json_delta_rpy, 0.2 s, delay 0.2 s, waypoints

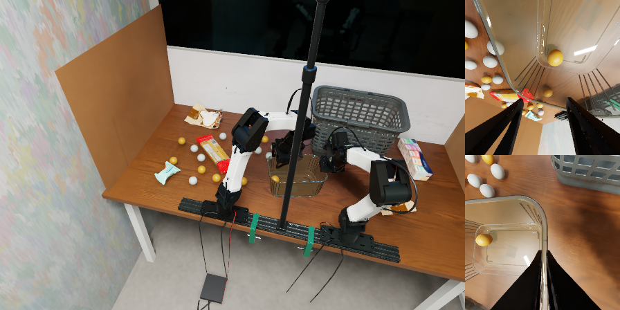R 282 -136 122, 47 25 -85, 27 -95 -13, 7. L 247 76 148, 8 33 -94, -91 -37 -21, 60. Camera -691 41 1022, 71 18 -68, 25 -97 0

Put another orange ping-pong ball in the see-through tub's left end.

{"right": {"position": {"x": -1.6, "y": -1.2, "z": -2.9}, "rotation": {"roll": -0.5, "pitch": 0.8, "yaw": -0.4}, "grip": 0.00}, "left": {"position": {"x": -20.7, "y": 51.7, "z": 21.3}, "rotation": {"roll": -8.6, "pitch": -2.2, "yaw": 8.7}, "grip": 0.62}}
